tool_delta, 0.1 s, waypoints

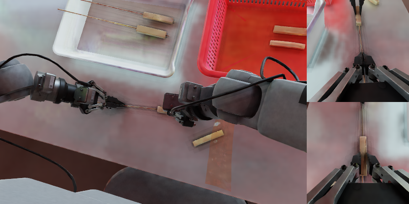R -146 830 139, -53 84 8, 15 0 99, 15. L -296 833 162, 70 71 -11, -16 0 -99, 2. Camera 845, -23 95 19, 97 24 0

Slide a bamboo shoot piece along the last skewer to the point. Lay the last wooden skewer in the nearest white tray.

R492500496500498501518 L495499496500499500498
